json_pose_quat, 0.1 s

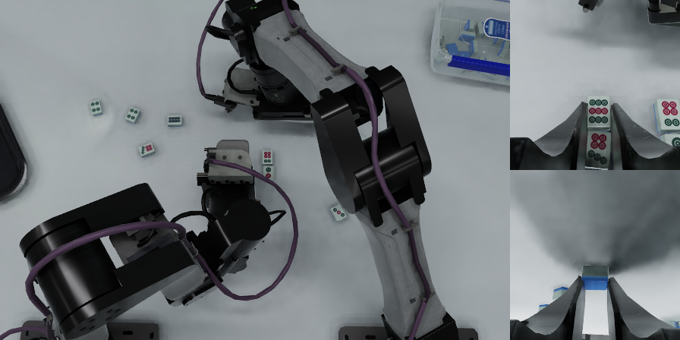R 363 -105 16, -7 -27 -96, 99 -13 -3, 15. L 287 28 24, 97 -1 -23, 0 -100 4, 16. Camera -10 -15 860, 32 1 -95, 2 -100 -1
{"right": {"position": [0.363, -0.105, 0.016], "rotation": [0.080, 0.744, 0.653, -0.117], "gripper": 0.015}, "left": {"position": [0.287, 0.028, 0.024], "rotation": [0.015, 0.784, 0.011, 0.621], "gripper": 0.016}}

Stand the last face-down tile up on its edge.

{"right": {"position": [0.365, -0.101, 0.042], "rotation": [0.057, 0.764, 0.637, -0.084], "gripper": 0.009}, "left": {"position": [0.285, 0.033, 0.014], "rotation": [-0.003, 0.792, -0.002, 0.610], "gripper": 0.031}}
